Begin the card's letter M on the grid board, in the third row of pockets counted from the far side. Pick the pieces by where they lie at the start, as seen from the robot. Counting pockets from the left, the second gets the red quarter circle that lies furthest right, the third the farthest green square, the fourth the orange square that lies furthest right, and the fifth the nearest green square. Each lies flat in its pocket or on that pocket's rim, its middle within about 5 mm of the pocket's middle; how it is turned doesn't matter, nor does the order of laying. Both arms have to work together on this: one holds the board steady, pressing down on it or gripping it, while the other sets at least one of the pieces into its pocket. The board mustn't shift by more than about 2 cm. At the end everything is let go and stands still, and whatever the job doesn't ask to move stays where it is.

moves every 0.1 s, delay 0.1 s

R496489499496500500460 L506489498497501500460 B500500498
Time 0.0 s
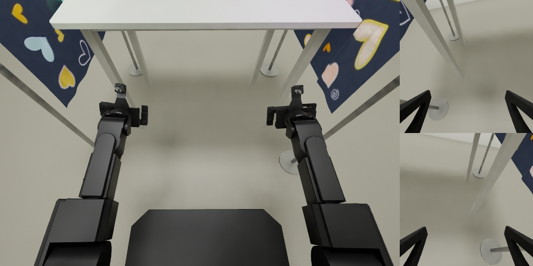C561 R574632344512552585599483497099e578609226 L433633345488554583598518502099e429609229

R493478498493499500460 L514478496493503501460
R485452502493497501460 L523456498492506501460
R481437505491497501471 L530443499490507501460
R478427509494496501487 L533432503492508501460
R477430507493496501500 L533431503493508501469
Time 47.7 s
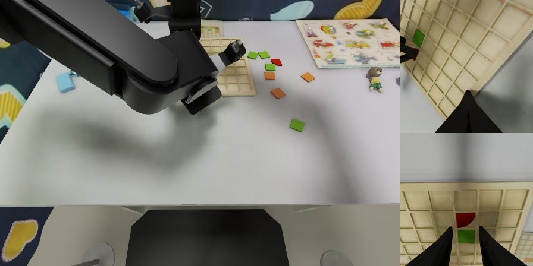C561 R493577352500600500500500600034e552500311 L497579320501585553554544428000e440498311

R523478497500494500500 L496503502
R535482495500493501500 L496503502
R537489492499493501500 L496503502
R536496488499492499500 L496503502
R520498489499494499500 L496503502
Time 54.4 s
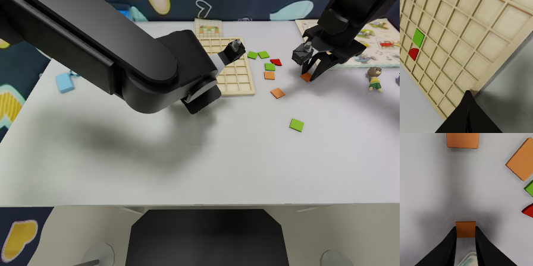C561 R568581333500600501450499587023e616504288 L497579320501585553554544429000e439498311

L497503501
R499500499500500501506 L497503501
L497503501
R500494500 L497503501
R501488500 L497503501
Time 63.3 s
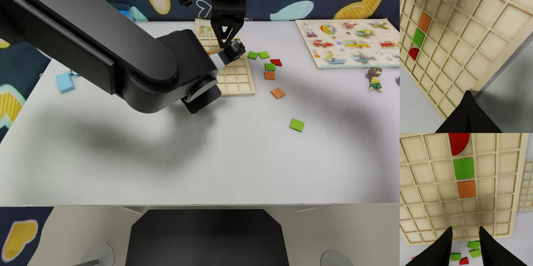C561 R518569351500600501512499599034e574493307 L497579321501585553555544429000e439498311

R517494484500502500500 L497503500
R524496481500505500500 L497503500
R533495476499505500500 L497503500
R524495486500504500500 L497503500
R518497483500503500500 L497503500
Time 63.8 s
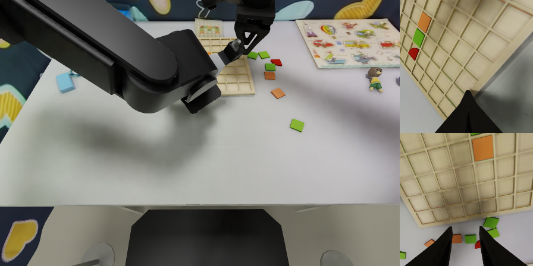C561 R529568342500600501520499598034e588490302 L497579321501585553555544429000e439498311

R519499477500504500500 L497503500
R527499471499505500500 L497503500
R522498482500504500500 L497503500
R516499480500503500500 L496503500
R516500475500504499500 L497503500
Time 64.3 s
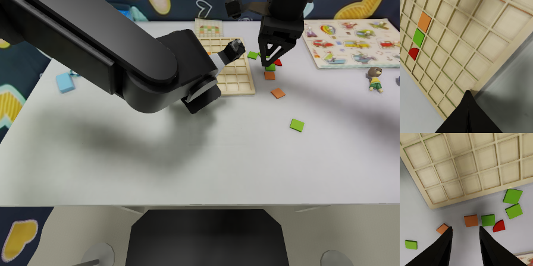C561 R538569333499600500529500596034e600488295 L497579321501585553555544429000e439498311

R523502468500505500500e532505481 L497503500
R518501480500503500500e525507486 L497503500
R511502477499502501500 L497503500
R509506472500504500500 L497503500
R514508462499504500500 L497503500
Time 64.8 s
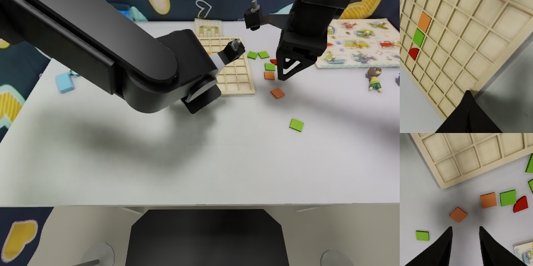C561 R546570322500600501537499593034e610489289 L497579321501585553555544429000e439498311

R512505475 L497503500
R508506476499502500500e515509490 L497503500
R506506477501504500500e514511492 L497503500
R505508470499503501500 L497503500
R505507475499502501500 L497503500
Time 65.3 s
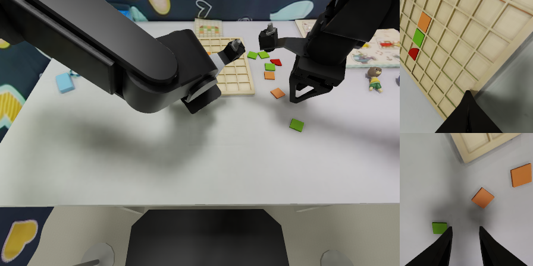C561 R551573309500600501545499589034e617492283 L497579321501585553555544429000e439498311

R503505481499501500500 L497503500
R503505484 L497503500
R502506486499501500500 L497503500
R502506488 L497503500
R502505489499501500500 L497503500
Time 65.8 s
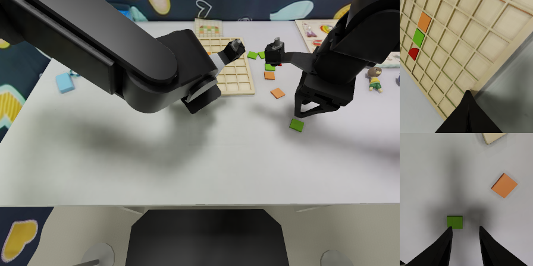C561 R551574302500600501548499588034e620494281 L497579321501585553555544429000e439498311

R503505491499502500500e505509498 L497503500
R503505490e506509498 L497503500
R501504491499502501500 L497503500
R500500496 L497503500
R500500498 L497503500
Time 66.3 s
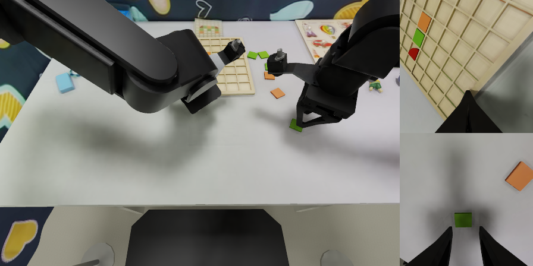C561 R552576298500600500550500587034e621496281 L497579321501585553555544429000e439498311

L497503500
L497503500
L497503500
L497503500
L497503500
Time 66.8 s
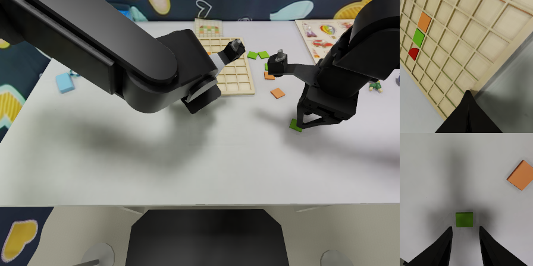C561 R552576298500600500550500586034e622496280 L497579321501585553555544429000e439498311

L497503500
R498503500500499500500 L497503500
R496506500 L497503500
R496506499 L497503500
R498506499 L497503500
R498507500 L497503500
R498507499 L497503500
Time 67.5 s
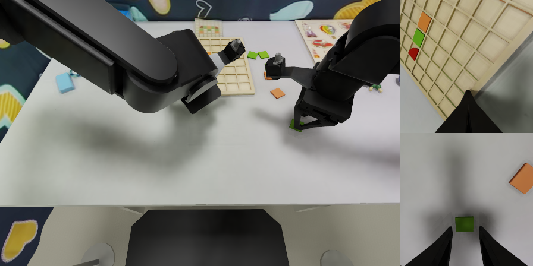C561 R551578298499600501550499586034e622498281 L497579321501585553555544429000e439498311

R499506499 L497503500
R499506500 L497503500
R500504500e499506503 L497503500
R500503500e499505503 L497503500
R498501501 L497503500
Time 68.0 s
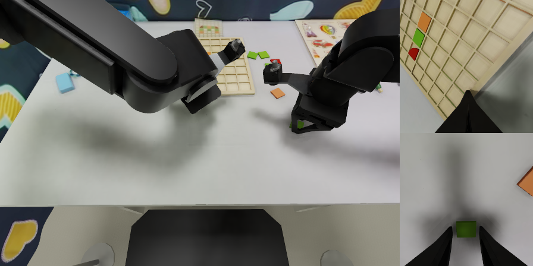C561 R551581297500600500550500587034e621500282 L497579321501585553555544429000e439498311

R499500503 L497503500
R500500503 L497503500
R500499502 L497503500
L497503500
L497503500
L497503500
L497503500
L497503500
L497503500
L497503500
L497503500
L497503500
L497503500
R500499501500500500484 L497503500
R500499501500500500484 L497503500
R500500501500500500492 L497503500
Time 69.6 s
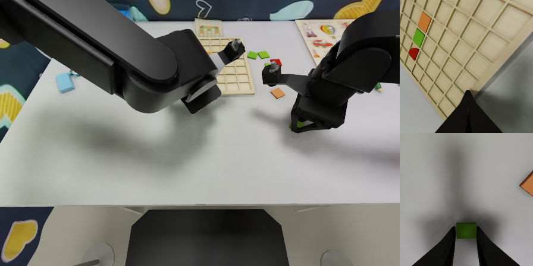C561 R551581297500600500550500587024e621500283 L497579321501585553555544429000e439498311

L497503500
L497503500
L497503500
R500499500500500500506 L497503500
L497503500
R500494500 L497503500
R500488500 L497503500
R498484515500496500500 L497503500
R497483531501493501500 L497503500
R499488531502498500500 L497503500
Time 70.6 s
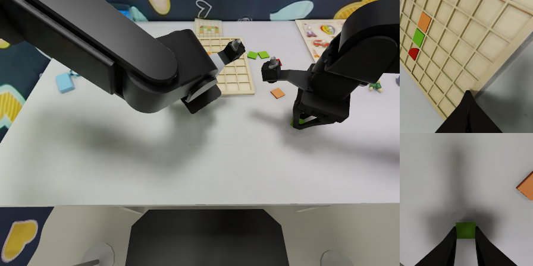C561 R551578299500600498544502590023e621499283 L497579321501585553555544429000e439498311

R496489531502498500500 L497503500
R492489531501494501500 L497503500
R490486540502495500500 L497503500
R494489528 L497503500
R491490527502497501500 L497503500
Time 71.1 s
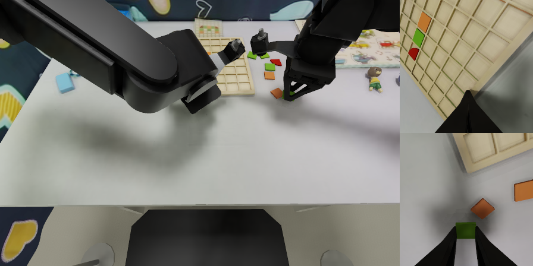C561 R548574314500600499536501593023e615496287 L497579321501585553555544429000e439498311

R486490528501493501500e479487513 L497503500
R482488537502495500500e472485517 L497503500
R490490526502497499500 L497503500
R490494522500498500500 L497503500
R485495524499495500500 L497503500
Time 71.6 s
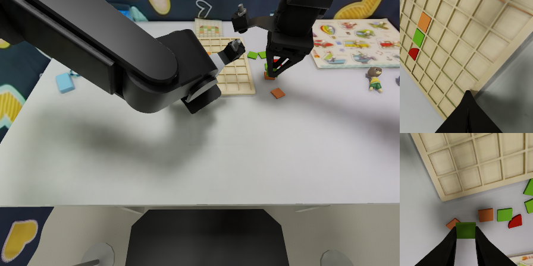C561 R541571327500600500525500597023e605492294 L497579321501585553555544429000e439498311

R476495531501494500500 L497503500
R482497520500496500500 L497503500
R483500517499497501500e477496511 L497503500
R479502519499495501500e471498513 L497503500
R474501525500494498500 L497503500
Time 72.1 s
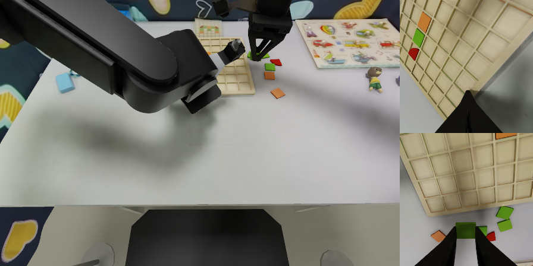C561 R532569338499600500515500599023e594491300 L497579321501585553555544429000e439498311

R481499517500496500500 L497503500
R482505515500498501500 L497503500
R481507514499496501500 L497503500
R474508515499495500500 L496503500
R475506512500495500500 L497503500
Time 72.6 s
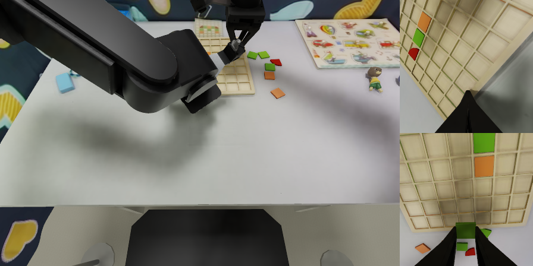C561 R522570346500600500505500600023e581493306 L497579321501585553555544429000e439498311

R488503508 L497503500
R494506506500500501500 L497503500
R495509503499498501500 L497503500
R494511502e489504503 L497503500
R491510500500498500500e488503503 L497503500
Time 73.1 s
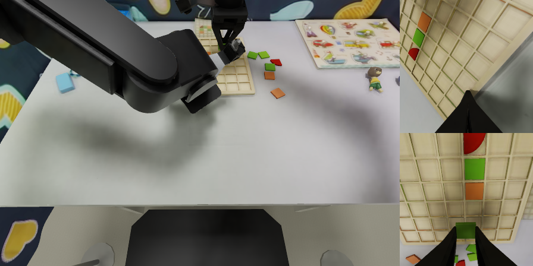C561 R515572350499600500500500600023e573495308 L497579321501585553555544429000e439498311

R495508500500498498500 L497503500
R499505501 L497503500
R501507502 L497503500
R502510501 L497503500
R502512502 L497503500
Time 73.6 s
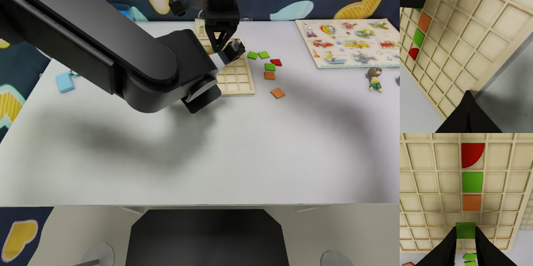C561 R512574351499600501499499600023e569496309 L497579321501585553555544429000e439498311

R502510500 L497503500
R502506499 L497503500
R502504499 L497503500
R501504498 L497503500
R501504498 L497503500
R501504498 L497503500
R501504498 L497503500
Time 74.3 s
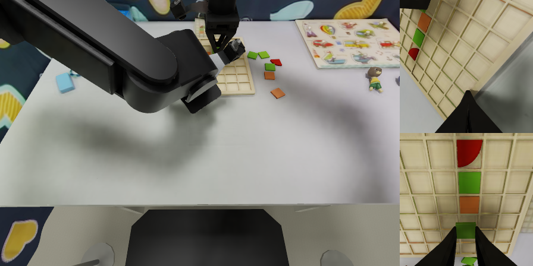C561 R513575352499600500499500600023e569497310 L497579321501585553555544429000e439498311

R500503498 L497503500
L497503500
L497503500
L497503500
R501502500 L497503500
R502505502 L497503500
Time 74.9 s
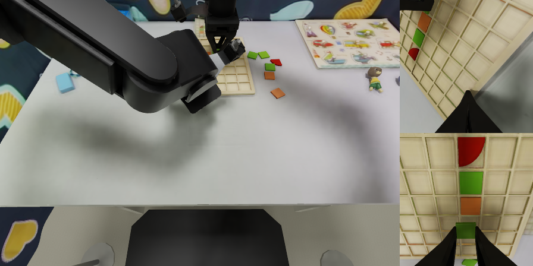C561 R513576352500600500499500600023e569498310 L497579321501585553555544429000e439498311

R501506502 L497503500
R502505504 L497503500
R501502505 L497503500
R501501505 L497503500
R501500504 L497503500
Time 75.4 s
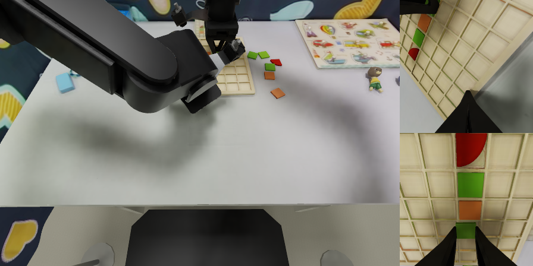C561 R513579352500600500498500600023e568500310 L497579321501585553555544429000e439498311

R502500503 L497503500
R502500502 L497503500
R501500502 L497503500
R501500502 L497503500
R502500502 L497503500
L497503500
L497503500
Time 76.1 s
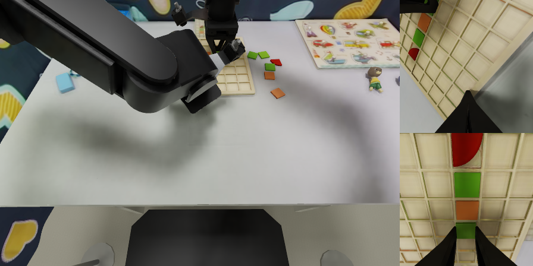C561 R513579353500600500498500600023e568500311 L497579321501585553555544429000e439498311

L497503500
R500499503500501500514 L497503500
R499499505500501500512 L497503500
R499499504500501500507 L497503500
R499499503 L497503500
R500499502 L497503500
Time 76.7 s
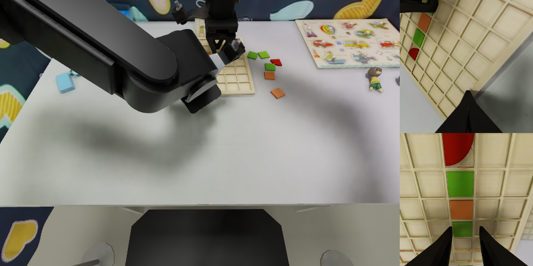C561 R513579354500600500499500600034e567500311 L497579321501585553555544429000e439498311

R500499501 L497503500
R499499499 L497503500
R497499498 L497503500
R498499498 L497503500
R498499498 L497503500
R498499498 L497503500
R498499498 L497503500
R498499498 L497503500
R498499498 L497503500
R498499498 L497503500
R499499499 L497503499
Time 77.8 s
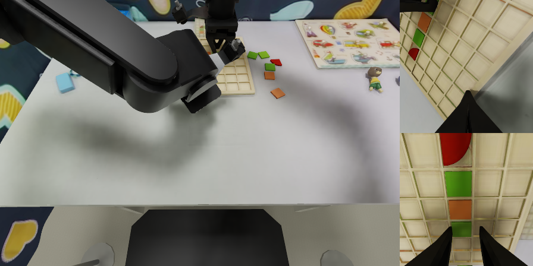C561 R513579355500600500499500600034e567500311 L497579321501585553555544429000e439498311

R499499498 L497503499
R499496498 L497501499
R499495498 L497500499
R499491499 L497498499
R499488499 L497496499
R499483499 L497494500e491500498
